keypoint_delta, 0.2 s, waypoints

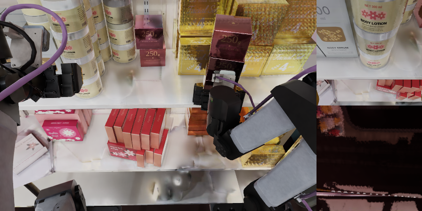R 187 469 501, 21 14 97, 98 -4 -20, 91. L -236 313 374, -3 54 84, 100 0 3, 92. Camera 498, 0 74 67, 100 0 0

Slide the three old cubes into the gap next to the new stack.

R491480504517468497476484508 L500501498510497500501500503
